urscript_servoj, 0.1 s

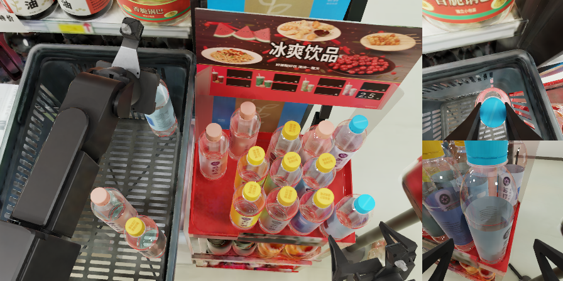R joints 13 6 -2 -123 -7 -2 40, 378 -226 111, 94 1 -34, 1 -100 -1, 99. L joints 82 -18 -77 50 80 -1 -51, 708 89 254, 55 -38 -74, -52 -85 4, 28. Camera 309 70 870, 39 -10 -92, -24 -97 0
servoj([0.2258, 0.1017, -0.0298, -2.1471, -0.1140, -0.0317, 0.6973]) # right
rq_move(2) # right
servoj([1.4353, -0.3135, -1.3461, 0.8652, 1.3978, -0.0193, -0.8949]) # left
rq_move(183) # left

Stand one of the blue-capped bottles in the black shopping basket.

rq_move(3) # right
servoj([1.4055, -0.3234, -1.3611, 0.8548, 1.3824, -0.0285, -0.8700]) # left
rq_move(255) # left
